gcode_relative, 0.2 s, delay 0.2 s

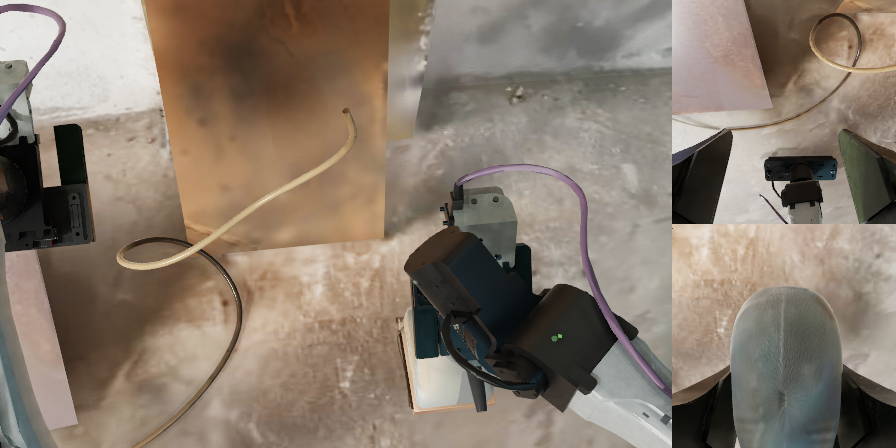R 200 -121 176, 62 2 -78, -1 -100 -3, 62. L 277 274 311, 45 -1 -89, -1 -100 0, 87. Camera -132 46 1068, 45 -6 -89, -12 -99 0

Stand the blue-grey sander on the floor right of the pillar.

T1 G91 G1 X40.7 Y-39.5 Z11.3 A-0.4 B-0.5 C-5.5 S21.1
